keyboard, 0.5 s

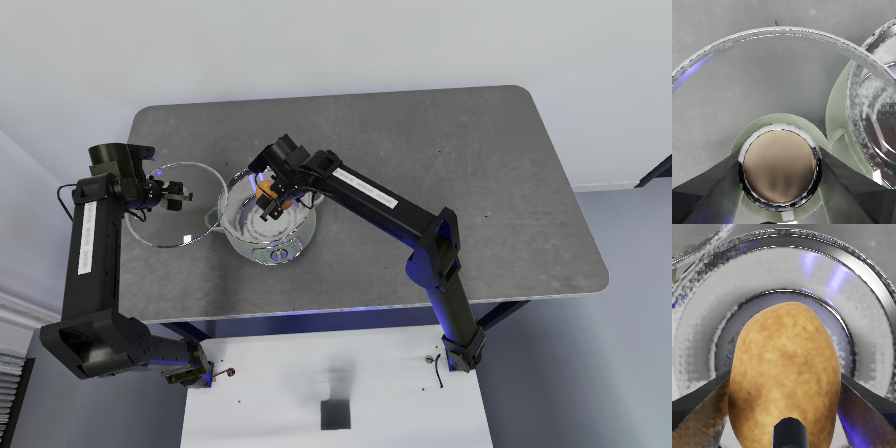R -162 733 476, -50 81 30, 53 2 84, 58. L -393 698 464, 6 83 56, 99 2 -14, 44. Camera 929, -2 88 48, 100 2 0

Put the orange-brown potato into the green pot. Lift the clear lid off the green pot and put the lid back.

R> a38 f46 w20 k1 e3 l1 x40 L> a18 s3 q1 x44
